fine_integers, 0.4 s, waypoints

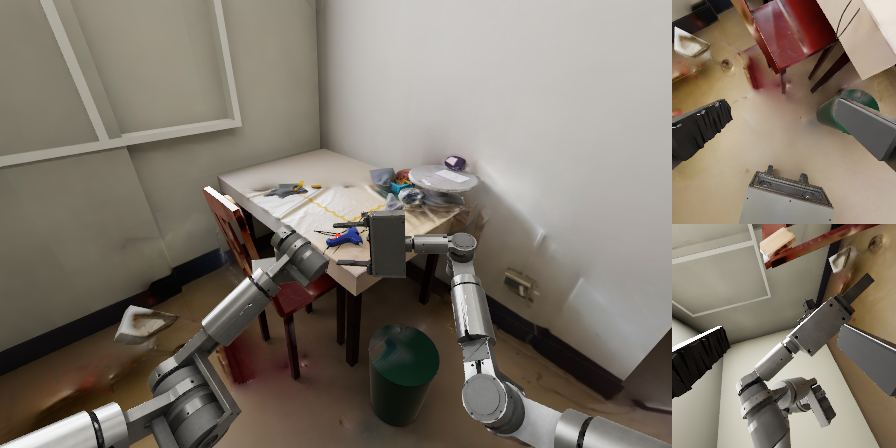R 673 -12 294, 19 97 -13, -23 -9 -97, 96. L 700 143 124, 45 11 -89, 24 -97 0, 96. Base. Camera 53 0 733, 85 0 -52, 0 -100 0
67288,-1212,29351,-16689,3441,137,9600,70034,14296,12383,-29737,-3581,-7315,9600,0,0,0

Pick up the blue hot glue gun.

67311,-1232,29366,-16680,3456,152,9525,70036,14317,12369,-29746,-3557,-7299,9600,1979,-137,-121
